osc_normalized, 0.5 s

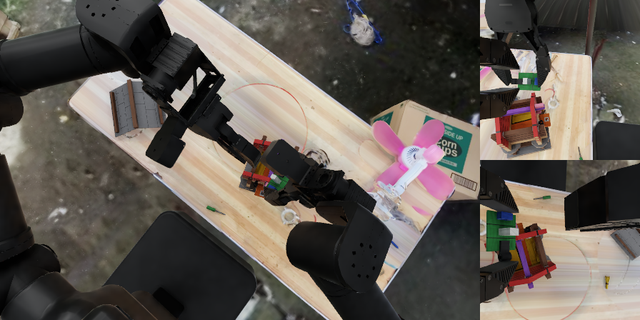R 461 -30 300, -4 36 -93, 100 6 -1, 72. L 439 42 401, 6 -65 -76, -8 75 -65, 28. Camera 342 -12 985, 14 11 -98, 62 -78 0

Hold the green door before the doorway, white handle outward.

[-0.055, 0.021, 0.054, -0.023, 0.013, 0.035, 0.42, 0.007, -0.081, -0.095, 0.000, 0.000, 0.000, 0.48]
